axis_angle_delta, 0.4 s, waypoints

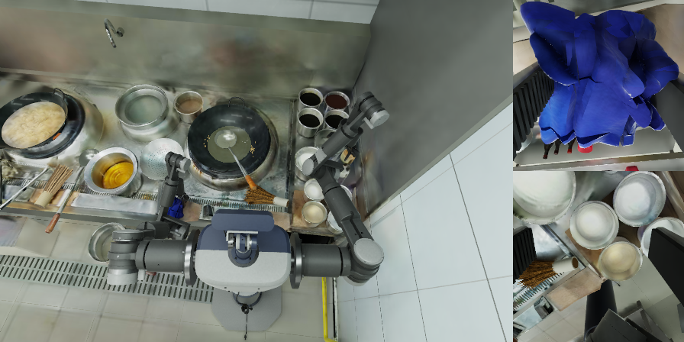R 464 -383 394, 1 -2 -100, -68 -73 1, 75. L 353 380 16, -29 7 -95, -26 -96 1, 60. Camera -173 -29 1378, 48 0 -88, 3 -100 2

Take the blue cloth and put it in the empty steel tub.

left position: 0.0 0.0 0.5; rotation: -0.34 0.18 -0.92 0.2; gripper: 1.3
